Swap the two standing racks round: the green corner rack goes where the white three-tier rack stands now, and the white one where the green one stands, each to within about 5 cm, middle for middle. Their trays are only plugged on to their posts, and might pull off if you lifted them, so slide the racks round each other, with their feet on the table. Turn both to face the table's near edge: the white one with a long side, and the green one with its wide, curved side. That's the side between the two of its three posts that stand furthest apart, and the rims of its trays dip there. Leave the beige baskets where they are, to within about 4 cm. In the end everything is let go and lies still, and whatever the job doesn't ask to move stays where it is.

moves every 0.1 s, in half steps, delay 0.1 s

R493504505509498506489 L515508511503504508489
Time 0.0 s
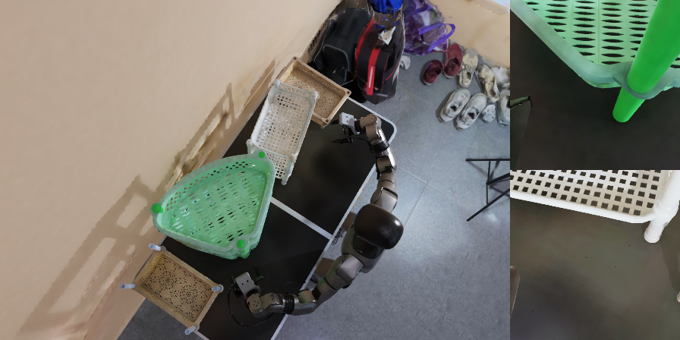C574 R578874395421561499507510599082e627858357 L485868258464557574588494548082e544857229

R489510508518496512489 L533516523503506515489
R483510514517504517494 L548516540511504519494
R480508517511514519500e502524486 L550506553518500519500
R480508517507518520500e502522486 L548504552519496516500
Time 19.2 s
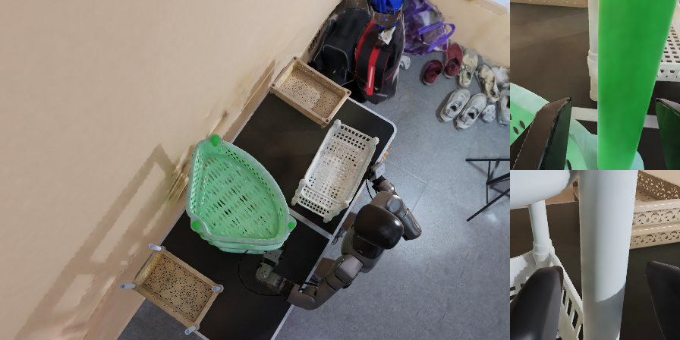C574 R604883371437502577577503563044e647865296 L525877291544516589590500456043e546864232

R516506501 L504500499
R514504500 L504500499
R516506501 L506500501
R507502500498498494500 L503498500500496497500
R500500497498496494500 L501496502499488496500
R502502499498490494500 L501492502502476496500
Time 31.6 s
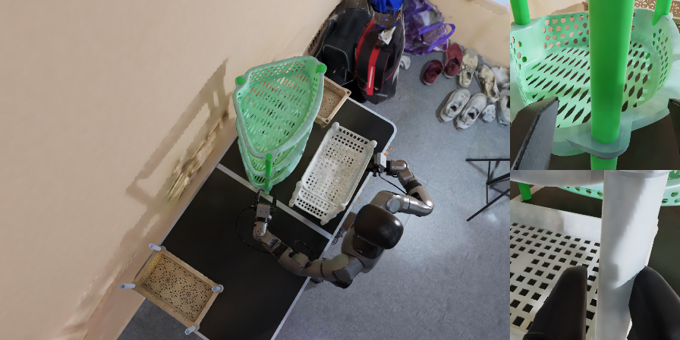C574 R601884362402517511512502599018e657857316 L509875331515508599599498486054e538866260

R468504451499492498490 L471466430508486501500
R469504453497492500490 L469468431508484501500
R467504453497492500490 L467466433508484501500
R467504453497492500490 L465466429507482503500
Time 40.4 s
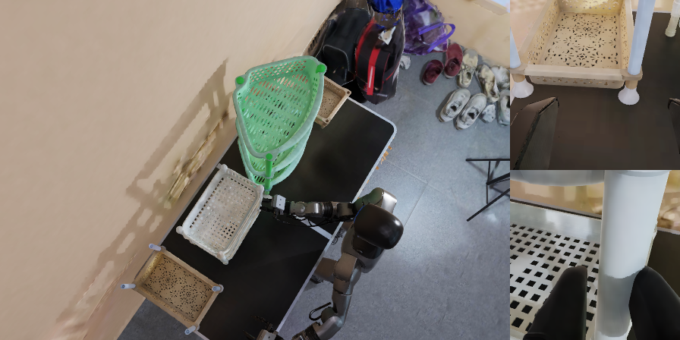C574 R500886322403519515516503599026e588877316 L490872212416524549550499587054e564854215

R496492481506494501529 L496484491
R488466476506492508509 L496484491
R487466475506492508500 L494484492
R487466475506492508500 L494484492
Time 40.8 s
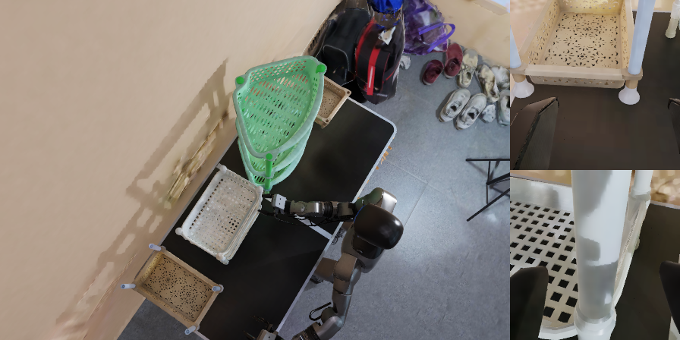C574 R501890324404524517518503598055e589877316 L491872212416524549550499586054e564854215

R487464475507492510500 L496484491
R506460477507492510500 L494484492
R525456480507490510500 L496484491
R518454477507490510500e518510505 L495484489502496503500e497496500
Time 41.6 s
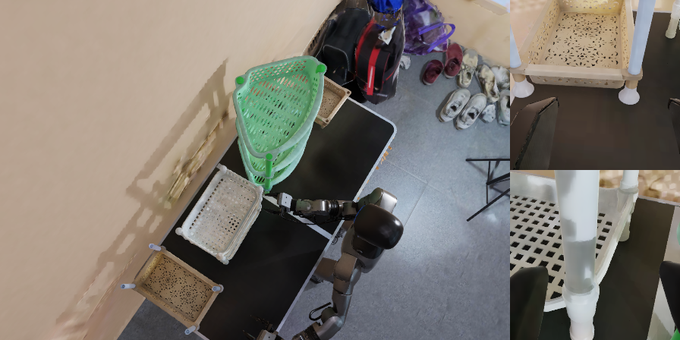C574 R509888325404523517517502598055e595880318 L491872212416525549550498587054e564854215

R523452467504486509500 L496484491501496504500
R531450471504482509500 L494484492501496504500
R528450473504480512500 L494484492502496506500
R527452476504480512500 L496484491502496506500
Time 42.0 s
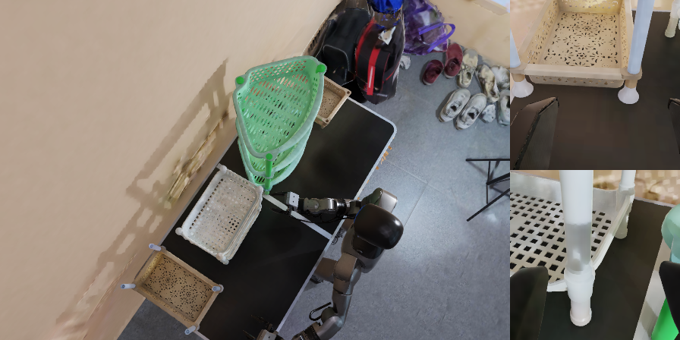C574 R516884325403522512513502599055e600882319 L491872212416525549550498586054e564854215

R519454475502482510500 L496484491501496504500
R516458477504484509500 L495484489
R507468478503486508500 L493484490
R511466480503484508500 L493484490
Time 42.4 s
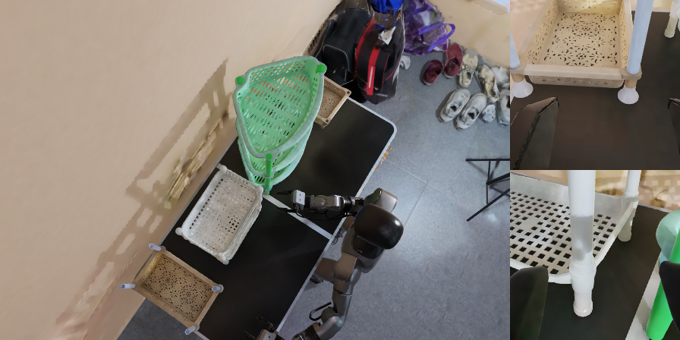C574 R520881324402521506506502600055e604883322 L491872212416525549550499586054e564854215

R520460483501478509500 L493484490502496503500
R515462487501482509500 L493484490
R505468482501488509500 L493484490
R495476479502492506500 L494484492
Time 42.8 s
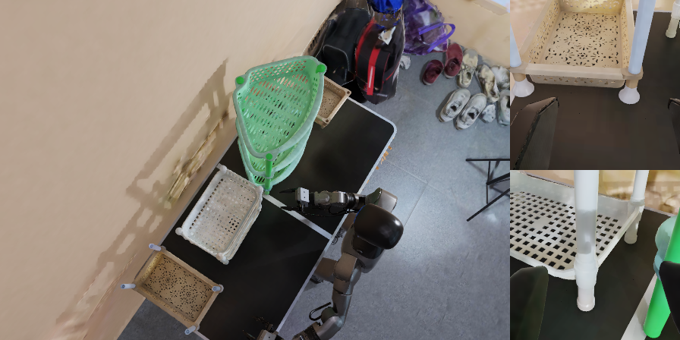C574 R523879325402520499500502600055e606883324 L491872211416525549550498587054e564854215

R493480480502494506500 L494484492
R493480480503494505500 L494484492
R493478480503494508500 L494484492
R495480482505494507500 L494484492501496504500
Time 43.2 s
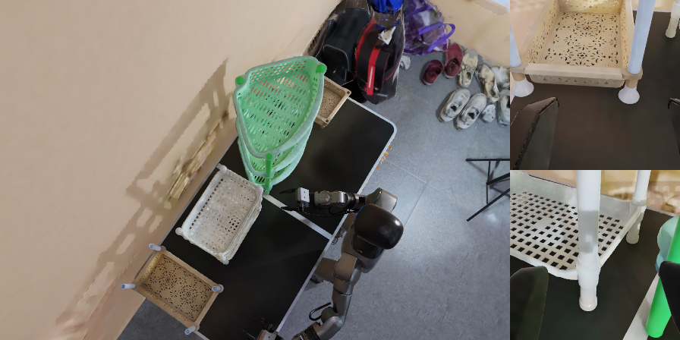C574 R523879324402520499500503600055e606883324 L491872211416525549550498587054e564854215

R493478480503494508500 L494484492501496504500
R493480480503494508500 L494484492
R493480480503494508500 L495484489
R493480480505492507500 L495484489
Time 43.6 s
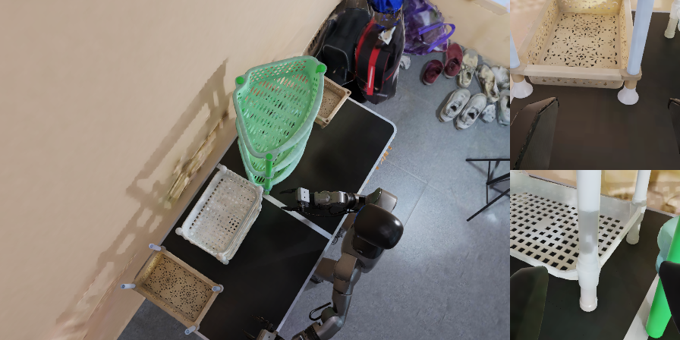C574 R523878324402519499500503600055e606883324 L491872212416524549550498586054e564854215

R493480480503492505500 L495484489
R493480480503494505500 L495486489
R493480480503494505500 L495486489
R493478480503494508500 L497488492
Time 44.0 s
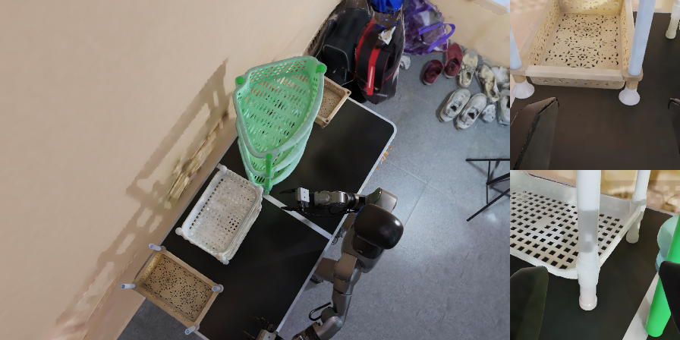C574 R523879324402520499500503600055e606883324 L490872211416525549550499587054e564854215

R493478480503492508500 L497488492
R493478480503494508500 L495488493
R495480482505494507500 L497488495
R495480482505494507500 L495488493
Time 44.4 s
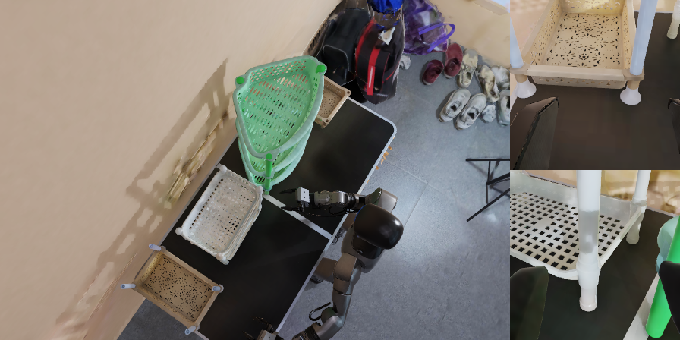C574 R523879324402520499500503600055e606883324 L490872211416524548550499587054e564854215

R493480480505492507500 L497488495
R493480480503494508500 L497488495
R493480480503494508500 L497488495
R495480482503494508500 L497488495
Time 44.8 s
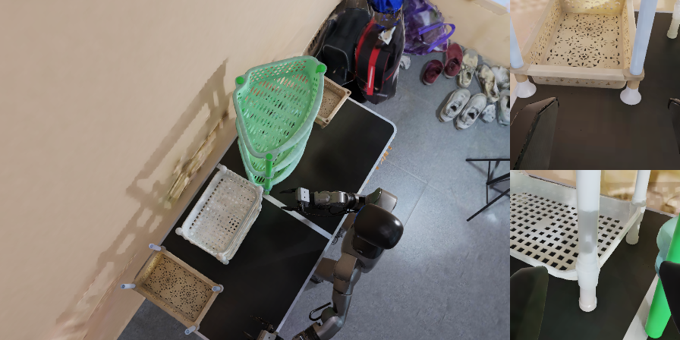C574 R523878324402519499500503600055e606883324 L490872211416525549550499587054e564854215

R493480480503492505500 L495490493
R493482480503494505500 L495490493
R495482482503494505500 L495490493
R495480482505494507500 L497488495
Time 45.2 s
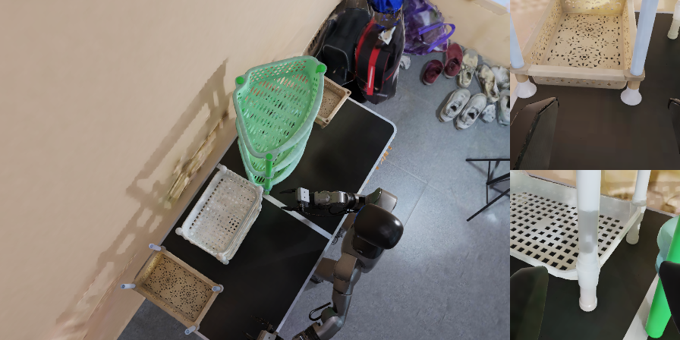C574 R523879324402520499500503600055e606883324 L490872211416524548549499587054e564854215

R493480480505492507500 L497488495
R493480480505494507500 L498490497
R493480480503494508500 L498492497
R495478482503494508500 L498492497
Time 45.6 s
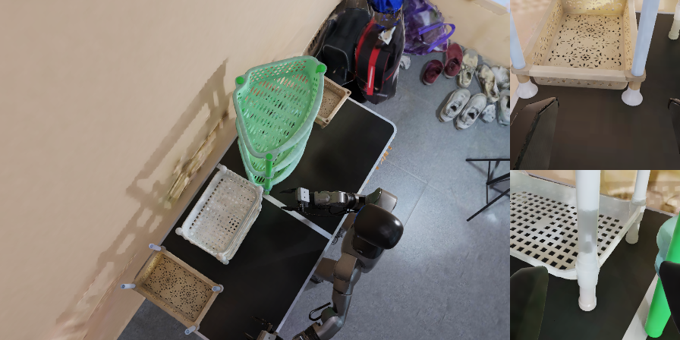C574 R523879324402520499500503600055e606883324 L490872211416524548549499587054e564853215

R493480480502492506500 L498492497
R493480480503494505500 L498492497
R495480482503494505500 L498492497
R493480480505494507500 L498492497
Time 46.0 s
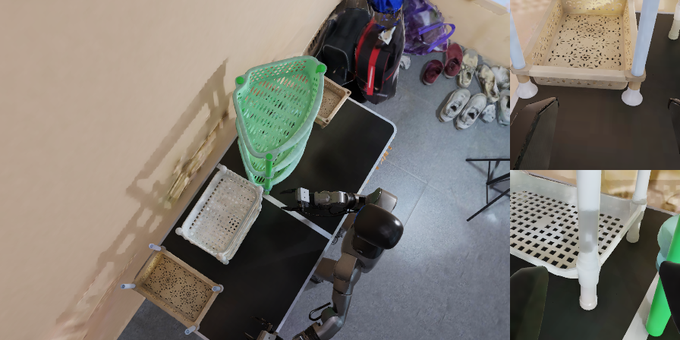C574 R523879324402520499500503600055e606883324 L490872211416524548549499587054e564853215

done
